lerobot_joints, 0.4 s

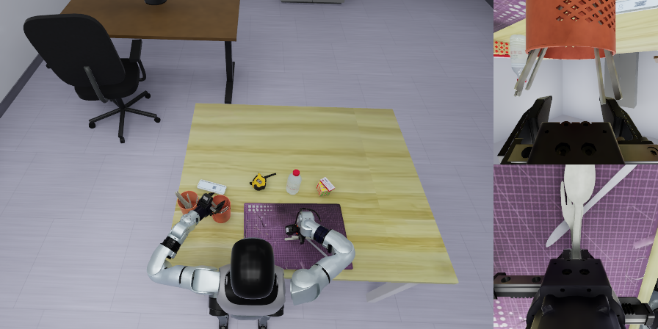R joints -64 -62 80 -11 9 46 68, 257 -188 39, -3 -3 -100, -99 -10 4, 9. L joints -17 68 -18 -17 -67 24 -9, 347 173 160, 81 -50 -32, 52 85 0, 55. Camera -184 20 1184, 57 4 -82, 9 -100 1
{"right_j1.pos": -64.2, "right_j2.pos": -62.1, "right_j3.pos": 80.0, "right_j4.pos": -11.2, "right_j5.pos": 8.5, "right_j6.pos": 45.8, "right_j7.pos": 67.5, "right_grip.pos": 11, "left_j1.pos": -17.1, "left_j2.pos": 67.6, "left_j3.pos": -17.9, "left_j4.pos": -17.5, "left_j5.pos": -67.0, "left_j6.pos": 24.5, "left_j7.pos": -8.6, "left_grip.pos": 69}

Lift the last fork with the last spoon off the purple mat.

{"right_j1.pos": -64.8, "right_j2.pos": -62.8, "right_j3.pos": 78.3, "right_j4.pos": -11.8, "right_j5.pos": 8.7, "right_j6.pos": 46.1, "right_j7.pos": 67.1, "right_grip.pos": 0, "left_j1.pos": -17.1, "left_j2.pos": 67.6, "left_j3.pos": -17.9, "left_j4.pos": -17.5, "left_j5.pos": -67.0, "left_j6.pos": 24.5, "left_j7.pos": -8.6, "left_grip.pos": 70}
